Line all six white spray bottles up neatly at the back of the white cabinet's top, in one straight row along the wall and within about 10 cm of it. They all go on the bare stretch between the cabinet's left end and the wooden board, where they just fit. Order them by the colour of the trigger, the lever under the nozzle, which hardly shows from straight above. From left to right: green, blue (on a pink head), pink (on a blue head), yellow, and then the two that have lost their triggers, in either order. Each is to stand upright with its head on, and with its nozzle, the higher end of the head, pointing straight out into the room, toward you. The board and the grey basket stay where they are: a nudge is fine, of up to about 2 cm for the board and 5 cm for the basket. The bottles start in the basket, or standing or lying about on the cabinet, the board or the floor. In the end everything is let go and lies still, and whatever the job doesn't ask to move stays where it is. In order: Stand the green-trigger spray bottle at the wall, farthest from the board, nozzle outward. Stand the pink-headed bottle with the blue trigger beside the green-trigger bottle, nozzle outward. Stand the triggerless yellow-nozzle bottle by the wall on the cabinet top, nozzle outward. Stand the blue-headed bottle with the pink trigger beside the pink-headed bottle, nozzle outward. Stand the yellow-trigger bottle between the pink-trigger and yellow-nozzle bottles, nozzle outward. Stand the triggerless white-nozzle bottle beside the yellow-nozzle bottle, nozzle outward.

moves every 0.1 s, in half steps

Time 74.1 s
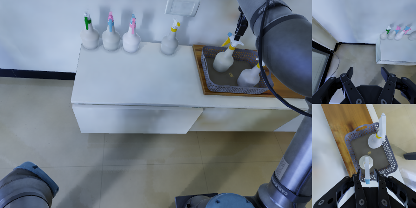C557 R613630433516599496471500404047 L391582333493587548599501513088

R503518500
R503514500
R503512500
R503512500499500502460
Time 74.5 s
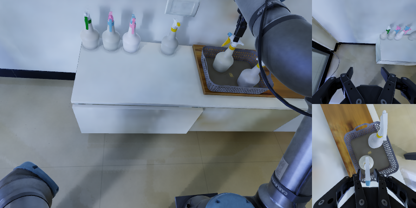C557 R613632433516599496471500404047 L391582333493587548599501513088

R503508500499500502460
R503506500500500500460
R503502500500500500467
R501504498500500500482
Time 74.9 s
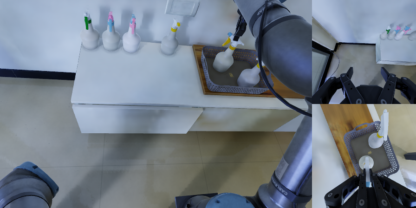C557 R613633433515599496471500404014 L391582333493587548599501513088

R500502500500500500486
R500502500500500500486
R501502498500500500486
hold
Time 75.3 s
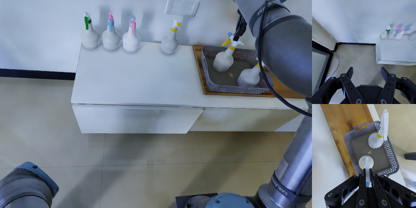C557 R613633433515599496471500404014 L391582333493587548599501513088

hold
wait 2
R501490496
R502478494
R502466491
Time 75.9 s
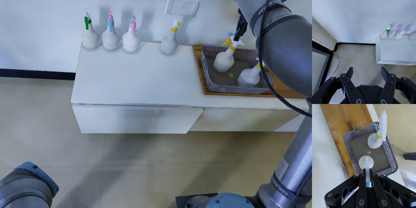C557 R613631432515599495471500404014 L391582333493587548599501513088

R502462494
R501472496
R500484500
R500492500
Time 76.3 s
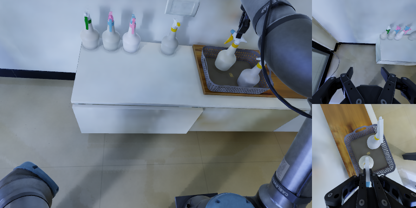C557 R614628431515599495471500404014 L391582333493587548599501513088

R500494500
R500496500
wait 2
R482482497500494500490
R436440482499474502490
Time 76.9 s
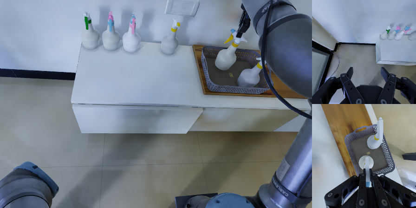C557 R612625431515599495473500404014 L391582333493587548599501513088

R375384460498446503490
R328336430498422503490
R310318399498410503490
R317320377498406503490
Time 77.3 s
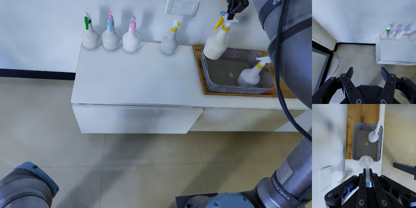C557 R582597417514599501521498402014 L391582333493587548599501513088

R343342369498412503490
R382376381499428502490
R430422417499454502490
R469468461500478500490
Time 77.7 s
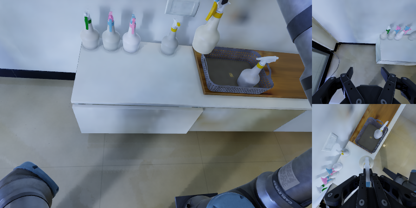C557 R563576398511599505558498419014 L391582333493587548599501513088

R492494491
hold
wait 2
R495504506500498500490
R483518525500490500490
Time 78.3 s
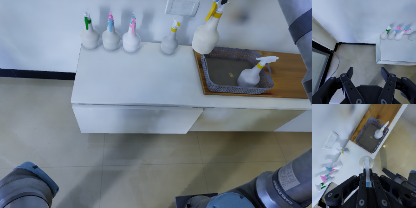C557 R562576398511599506560498420014 L391582333493587548599501513088

R467540553500478503490
R448562579500464503490
R435582596500454503490
R425600606500446500490
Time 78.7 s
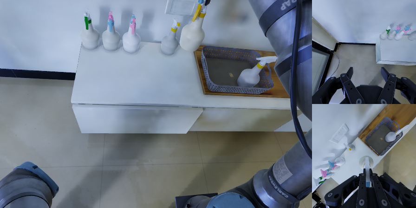C557 R554586410509599508574499433014 L391582333493587548599501513088

R418614611502442501490
R413624612502440501490
R412630606504438501490
R414634598503440500490
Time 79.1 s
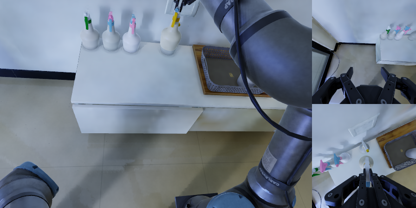C557 R537610432504599513595500470014 L391582333493587548599501513088

R419628584503444500490
R428620571503450500490
R441602555503456500490
R454580541503466500490
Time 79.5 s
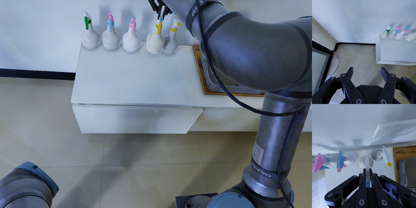C557 R525631445500599515600500501014 L391582333493587548599501513088

R470554523500480500490
R486522512502492501490
R496508502
hold
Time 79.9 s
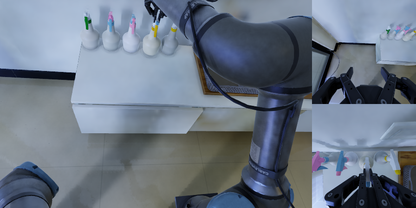C557 R522635447498599516600501507014 L391582333493587548599501513088

hold
hold
hold
R499504512
R497508523
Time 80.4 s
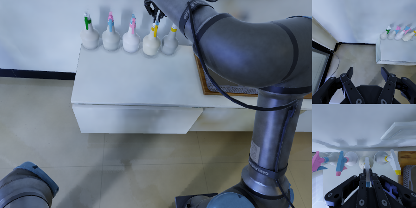C557 R522635448498599516600501507014 L391582333493587548599501513088

R499512532
R501514528
R502512527
R502510521
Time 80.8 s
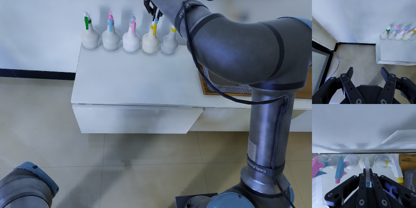C557 R521637453498599516600501507014 L391582333493587548599501513088

R502510511
R502512504
R502512501
R502510501
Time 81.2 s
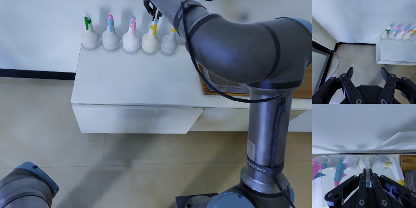C557 R521638454498599516600501507014 L391582333493587548599501513088

R503508500498500499534
R503506500498500499534
R503506500498500499534
R502502501500500500525
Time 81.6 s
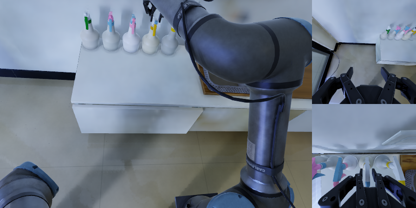C557 R521639454499599515600500507040 L391582333493587548599501513088

R502502501500500500513
hold
hold
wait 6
R500488500
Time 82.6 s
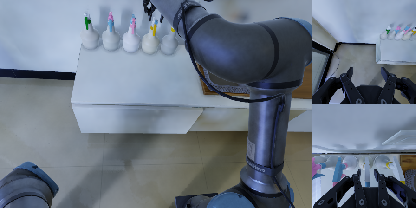C557 R521639454499599515600500507048 L391582333493587548599501513088

R500476500
R499464502
R499462502
R499460502
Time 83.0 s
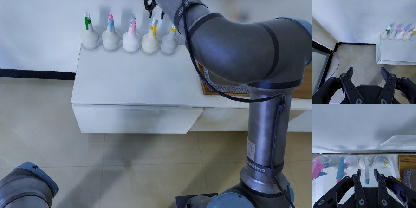C557 R521634454499599515600500507048 L391582333493587548599501513088

R500464500
R500474500
R500486500
R500492500
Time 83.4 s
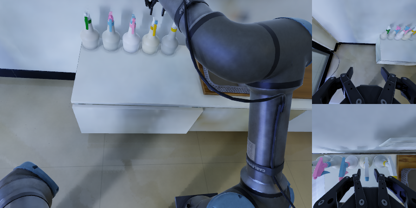C557 R521631454499599515600500507048 L391582333493587548599501513088

R500492500
R500494500
hold
hold
